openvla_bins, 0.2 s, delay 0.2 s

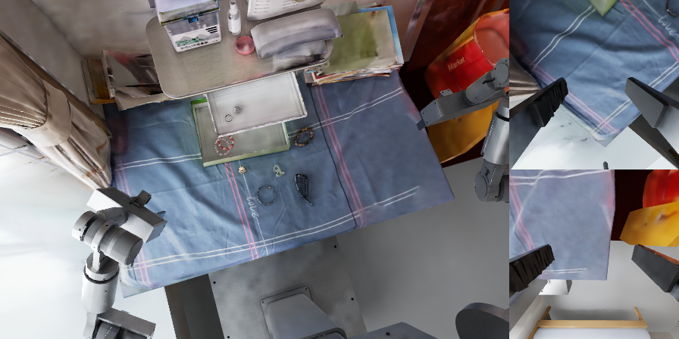R 506 -137 1051, 1 19 98, 95 -31 5, 96. L -282 102 1025, 14 -2 99, 85 52 -11, 70. Camera 1198, 0 -20 -98

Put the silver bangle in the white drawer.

38 160 142 136 118 103 254 128 128 128 128 128 128 185
